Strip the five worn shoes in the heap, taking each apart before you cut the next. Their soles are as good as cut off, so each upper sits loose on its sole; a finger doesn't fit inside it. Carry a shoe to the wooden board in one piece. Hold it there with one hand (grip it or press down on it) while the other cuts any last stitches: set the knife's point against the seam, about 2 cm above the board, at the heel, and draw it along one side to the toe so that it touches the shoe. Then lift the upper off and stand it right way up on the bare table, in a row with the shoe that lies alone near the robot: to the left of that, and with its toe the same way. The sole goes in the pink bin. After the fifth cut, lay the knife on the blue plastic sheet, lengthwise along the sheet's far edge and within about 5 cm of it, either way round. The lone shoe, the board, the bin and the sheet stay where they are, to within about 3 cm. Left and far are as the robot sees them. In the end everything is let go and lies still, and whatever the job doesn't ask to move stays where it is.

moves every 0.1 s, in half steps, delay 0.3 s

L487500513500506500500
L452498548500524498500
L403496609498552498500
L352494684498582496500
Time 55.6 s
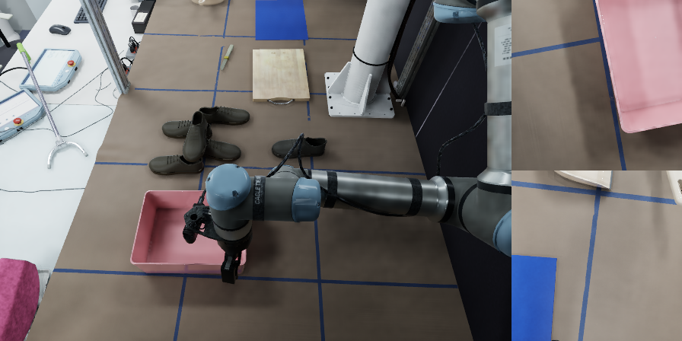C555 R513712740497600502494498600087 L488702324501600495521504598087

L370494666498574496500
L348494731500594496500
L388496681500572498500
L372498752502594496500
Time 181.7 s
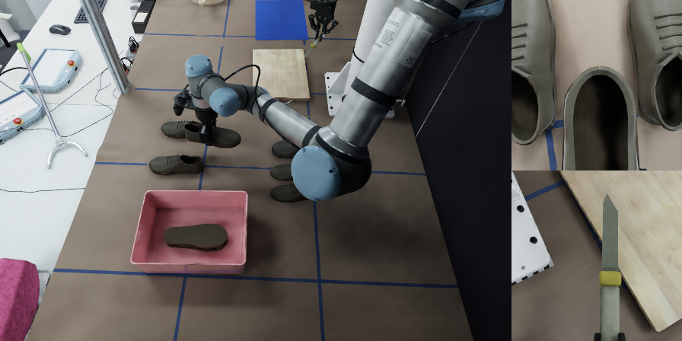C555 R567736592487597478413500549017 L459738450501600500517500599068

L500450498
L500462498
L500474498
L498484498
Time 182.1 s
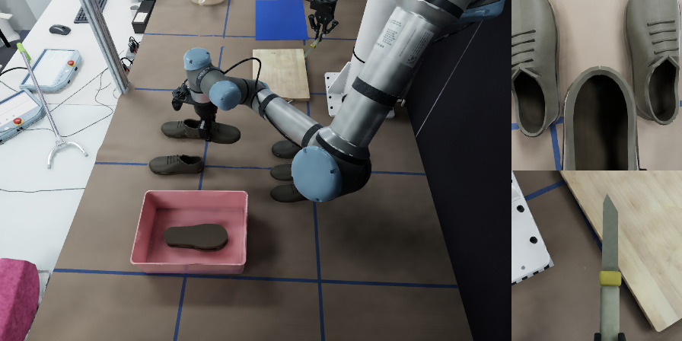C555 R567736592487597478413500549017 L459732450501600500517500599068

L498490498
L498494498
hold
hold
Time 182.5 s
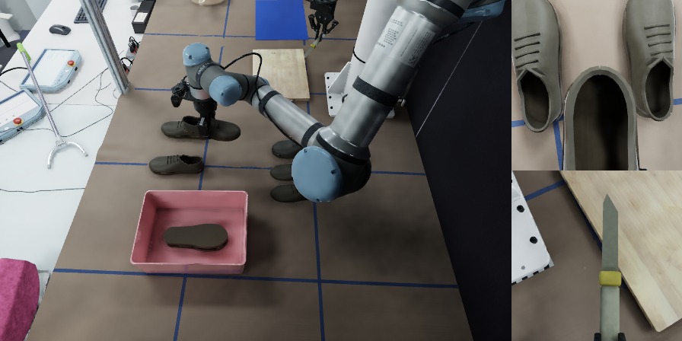C555 R567736592487597478413500549017 L459729450501600500517500599068

hold
hold
hold
hold
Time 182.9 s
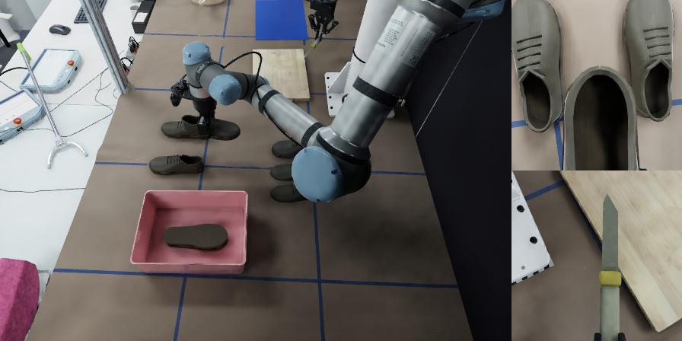C555 R567736592487597478413500549017 L459728450500600500517500599068

L508512521
L529532578498496500490
L567562661496494500490
L619590756494490501490
L609578727494490501490
L588558675496492500490
L628564715498490500490
L601546666498492500490
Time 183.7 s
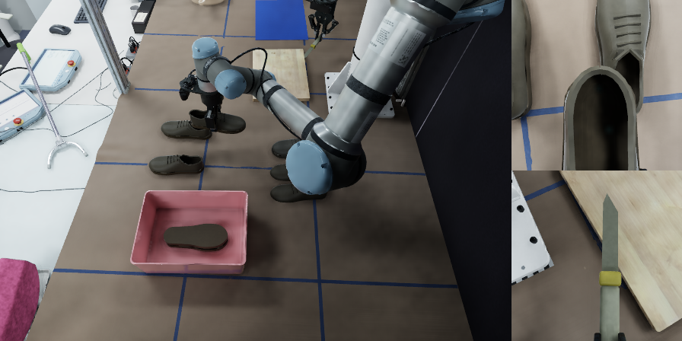C555 R567736592487597478413500549017 L467736470500600498514502599068

L664558740500488500490
L636544691500490500490
L692546742502486500490
L653532687502490500490
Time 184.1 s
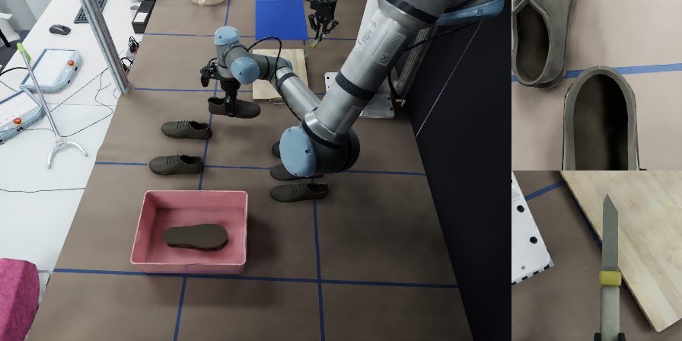C555 R567736592487597478413500549017 L480743492500600497510503599068

L692528714504488500490
L649518659504490500490
L664512666504490500490
L643506638504490500490
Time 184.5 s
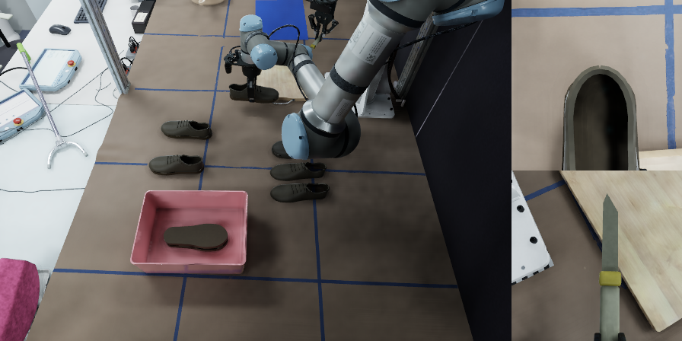C555 R567736592487597478413500549017 L500748518500600498505502600068

L608504603504492500490
L572500568
L542500538
L522500520
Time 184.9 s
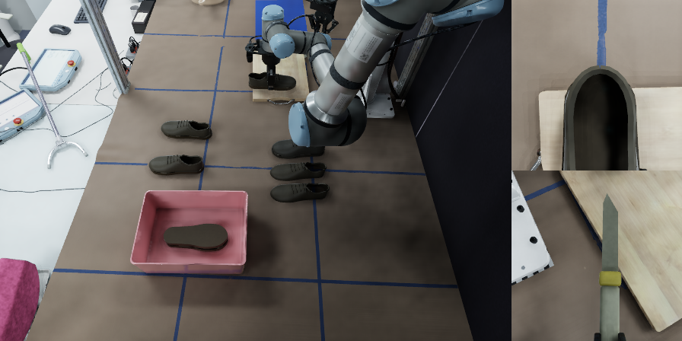C555 R567736592487597478413500549017 L518750536500600500500500600068

L511498511
L507498507
L505498506
hold
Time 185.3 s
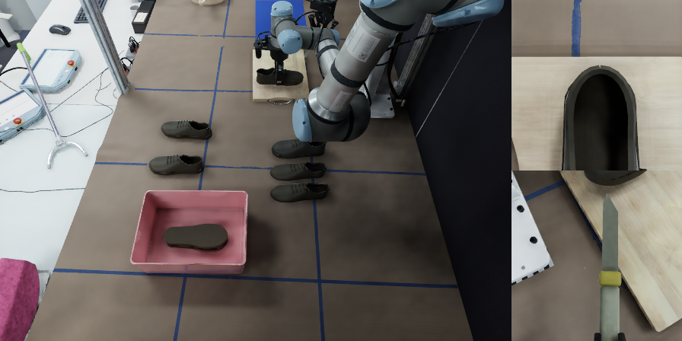C555 R567737592487597478413500549017 L522750540500600500499500600068

hold
hold
hold
L498502496
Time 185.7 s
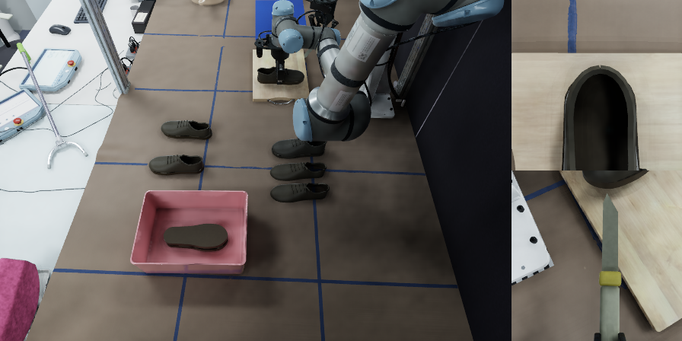C555 R567737592487597478413500549017 L523750541500600501499499600068

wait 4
L498510498
L498520498
L498524500
L500526500
L500522500
L502518500
L504514502
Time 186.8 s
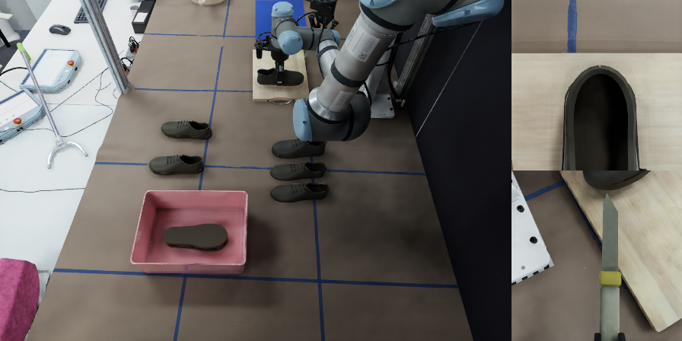C555 R567737592487597478413500549017 L522752541500600500499500600068

L504510502
L504506502500500500514
L504502502500500500512
L500496502500500500512
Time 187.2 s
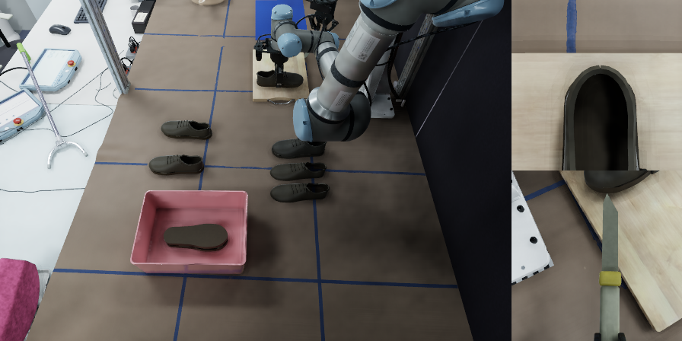C555 R567737592487597478413500549017 L522754540500600500499500600068

L496492500500500500512
L490486501500500498512
L482480502
L476474502499500494500
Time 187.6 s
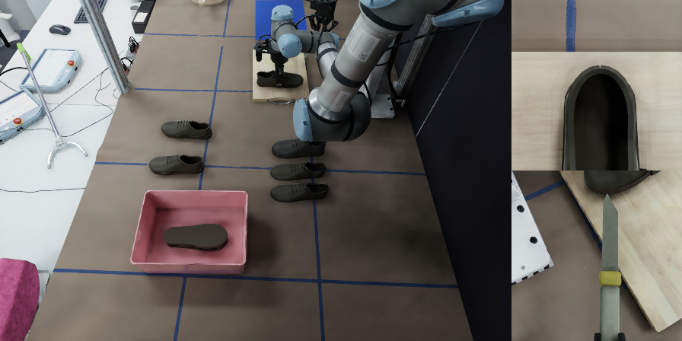C555 R567737592487597478413500549017 L522754540500600500499500600081

L472470505499500494500
L470470503499500492500
L468472501499500492500
L468472501501500492500
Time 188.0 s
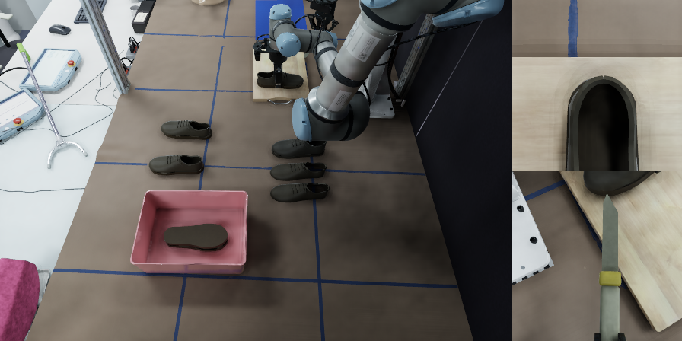C555 R567737592487597478413500549017 L520752540502600500499500600079

L468472501501500492500
L476478502501500494500
L482484502
L488490503
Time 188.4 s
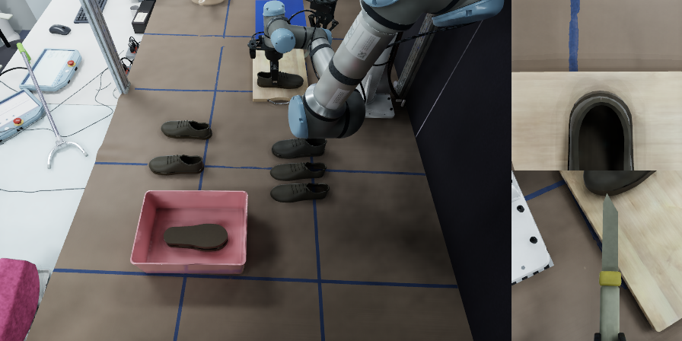C555 R567737592487597478413500549017 L517750540505600500499500600079

L494494503
L496496502500500500460
L498498502500500500460
L500500500500500500460
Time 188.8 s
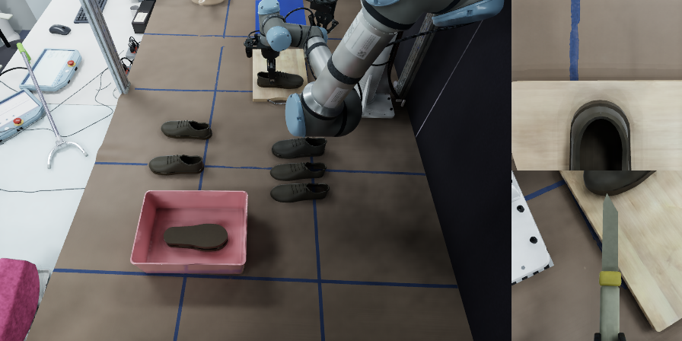C555 R567737592487597478413500549017 L515748540507600500499500600079

hold
L502502500500500500460
L502502500500500500460
L502502500500500500460
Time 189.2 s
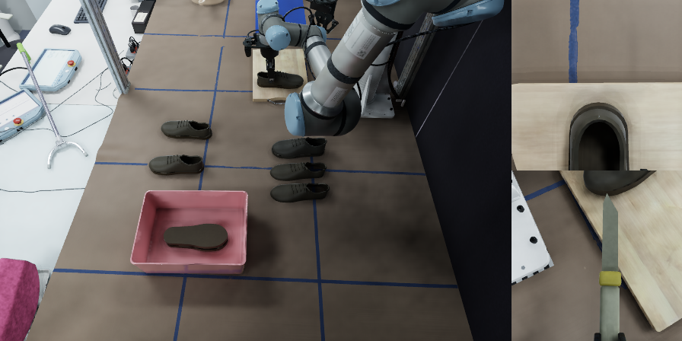C555 R567737592487597478413500549017 L515747541507600500499500600055

L502502500500500500460
R486510497 L502502500500500500460
R443534493
R380562485502500500490
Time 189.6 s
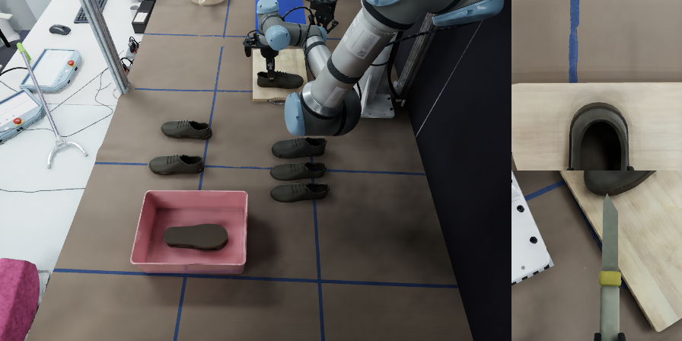C555 R567737592487597478413500549017 L515747541507600500499500600047

R311580477
R255578474
R293558478
R288538483
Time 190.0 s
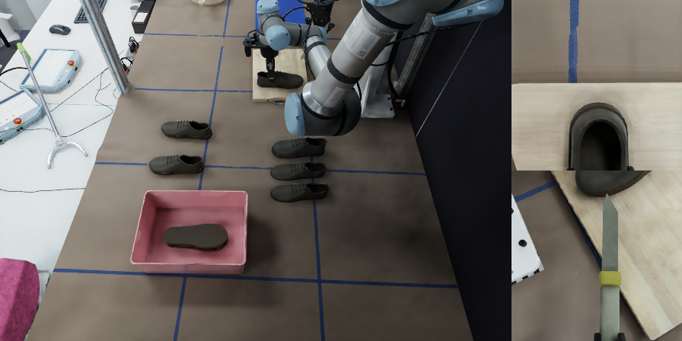C555 R559741591487597478413500550017 L515747541507600500499500600047

R324520488498500500490
R373510491
R417504495
R454500498
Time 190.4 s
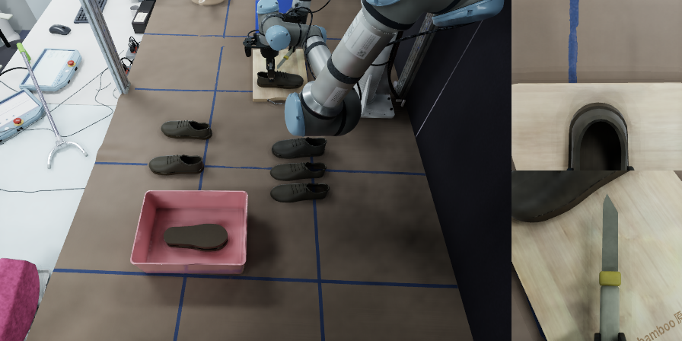C555 R533749588487597479413499550017 L515748541507600500499500600047

R478500498
R490500499
hold
R506500499
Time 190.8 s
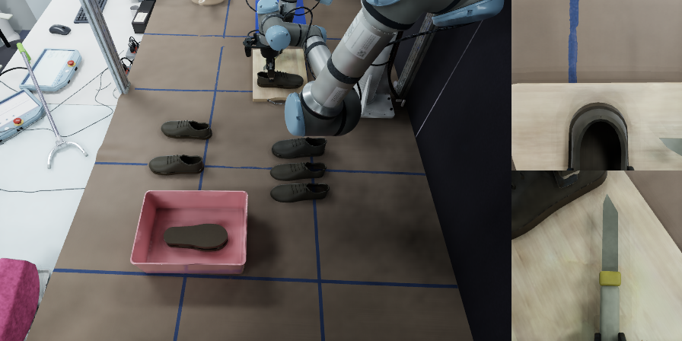C555 R523749588487597478413500550017 L515748541507600500499500600047

R508500501
R510500501
R508500501
R506500501
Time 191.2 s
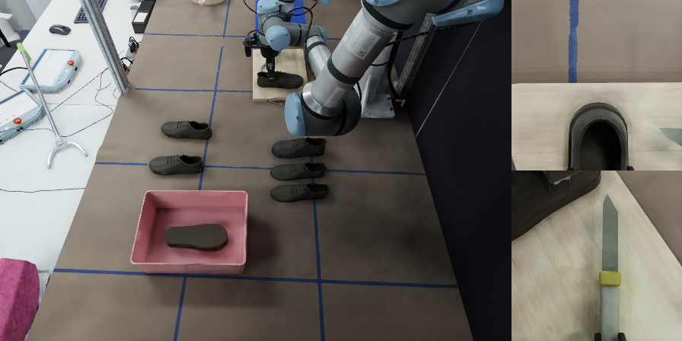C555 R521749588487597478413500550017 L515748541507600500499500600047

R504500500
hold
hold
hold
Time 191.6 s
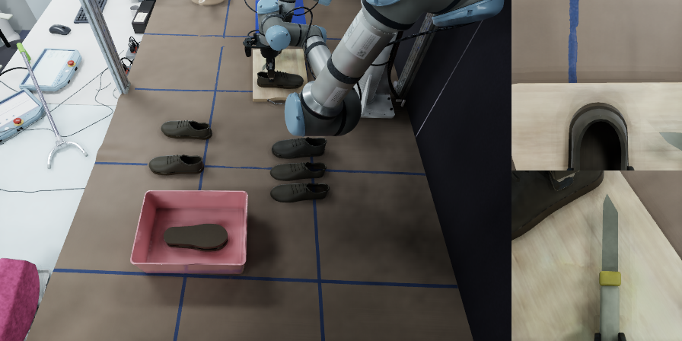C555 R523749588487597478413500550017 L515748541507600500499500600047

hold
R493500489
R490498477
R485498467
R482500461
R482500457
R484500461
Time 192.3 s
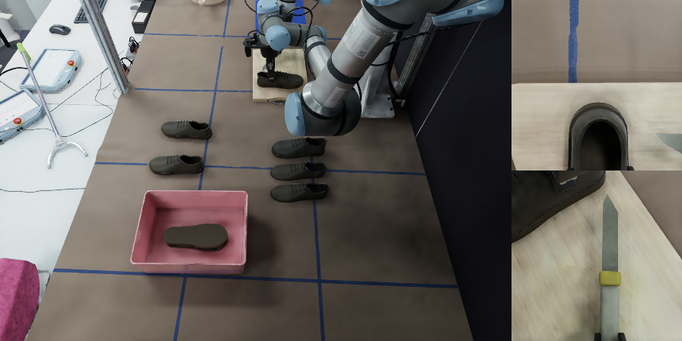C555 R522749586487597478413500550017 L515748541507600500499500600047

R490500461
R497500462
R510502475
R525502488
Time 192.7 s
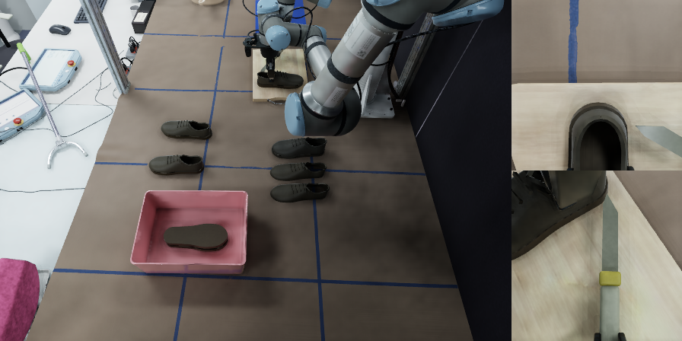C555 R520749581487597478413500550017 L515748541507600500499500600047

R530502497
R538500503
R545500504
R545500504
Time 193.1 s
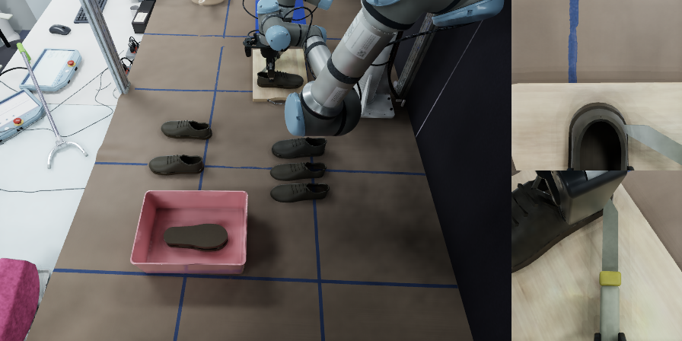C555 R521749579487597478413500550017 L515748541507600500499500600047

R546498502
R548498502
R546498500
R548498500
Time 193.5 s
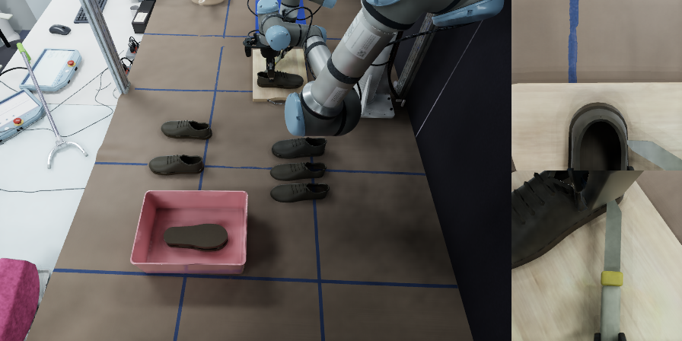C555 R526749579487597478413500550018 L515748541507600500499500600047

R548498500
R546500500
R546498502
R549500504
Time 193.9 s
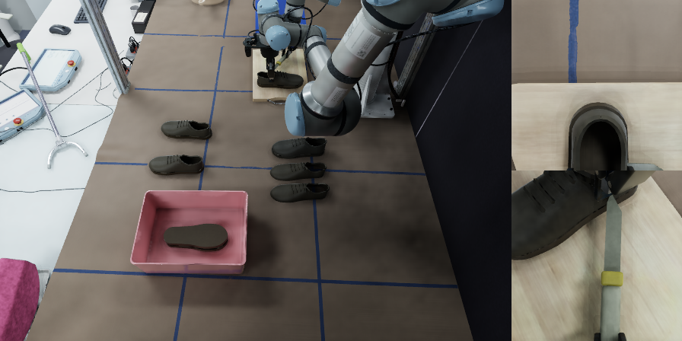C555 R532749580487597478413499550018 L515748541507600500499500600047

R547498504
R547498504
R547498506
R545498506
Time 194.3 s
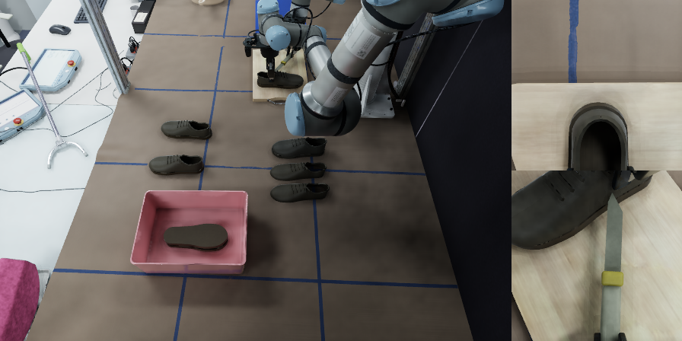C555 R537749580487597478413499550018 L515748541507600500499500600047

R547500506
R547500506
R545500506
R547500504
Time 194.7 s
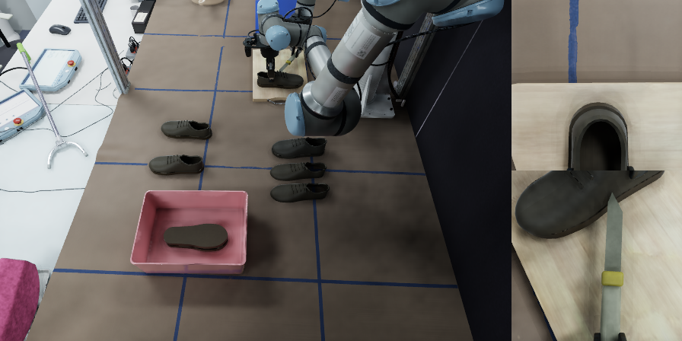C555 R543749581487597478413500550018 L515748541507600500499500600047

R546498502
R544498502
R546498498
R546500498
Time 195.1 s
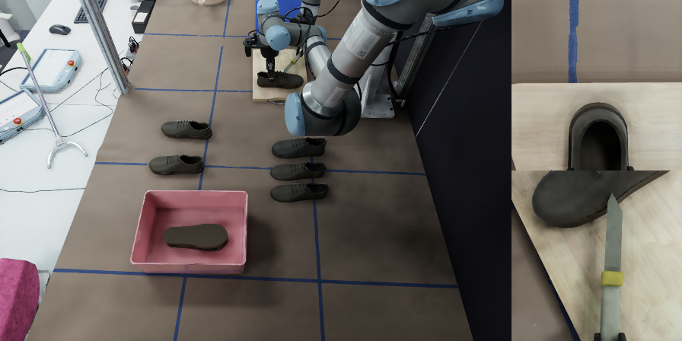C555 R548749582487597478413500550018 L515748541507600500499500600047

R544500496
R545500492
R545500490
R543500488
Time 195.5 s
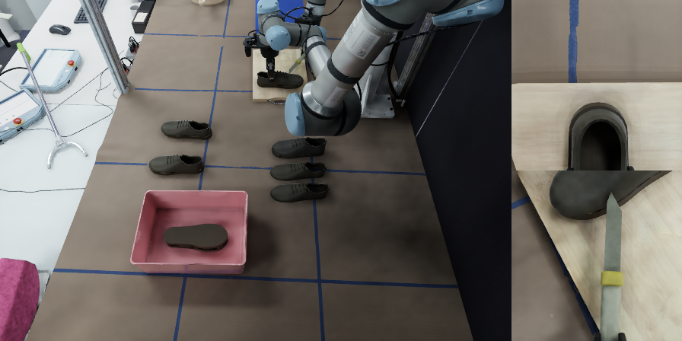C555 R553749582487597478413500550018 L515748541507600500499500600047

R541500482
R538500476
R534500475
R536498477
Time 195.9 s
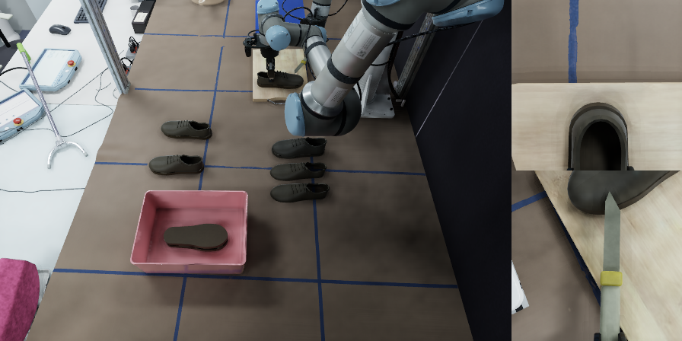C555 R559749580487597478413500550017 L515748541507600500499500600047

R539496482
R532490497
R523482512
R516478525
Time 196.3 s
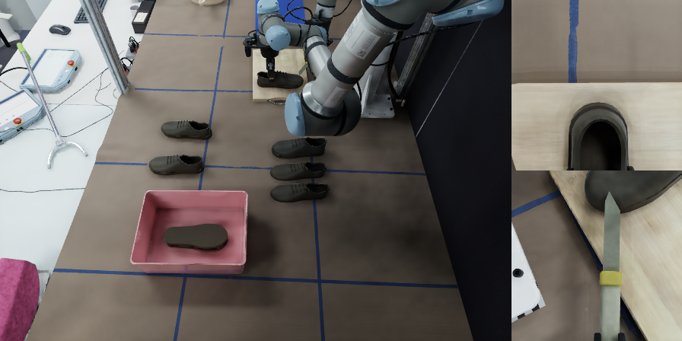C555 R563749578487597478413500550017 L515748541507600500499500600047

R511474533
R507472535
R505476532
R503474532 L502492498
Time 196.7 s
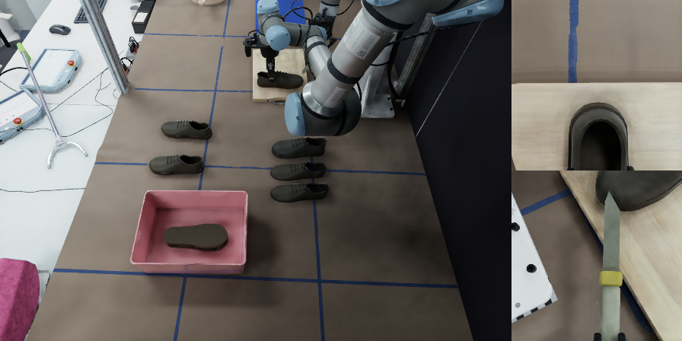C555 R566747579487597478413500550017 L515748541507600500499500600047

R503474534 L502482500
R503472536 L502472498
R503470538 L500464500
R503470538 L498460500
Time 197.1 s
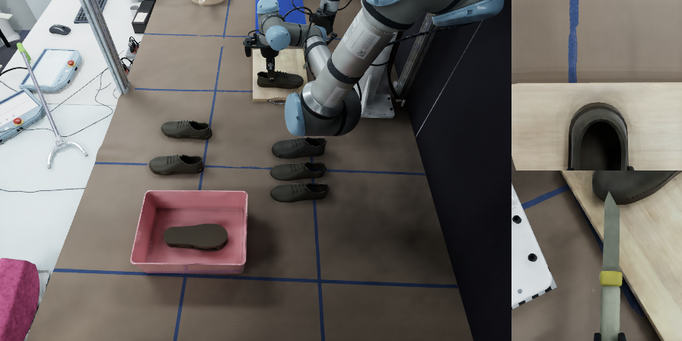C555 R566744583487597478413500550017 L515747541507600500499500600047

R503470538 L496458500
R505468538 L494454501
R505472536 L494456503
R504478526 L494466503
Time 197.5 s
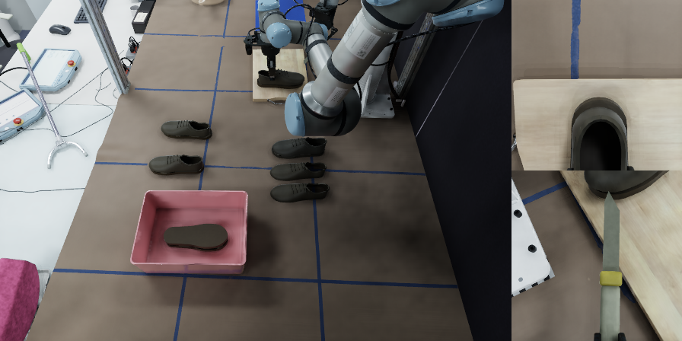C555 R567741588487597478413500550017 L515744540507600500499500600047

R502486518 L496474502
R501492510 L496482502
R500496504 L496486504
L494490505
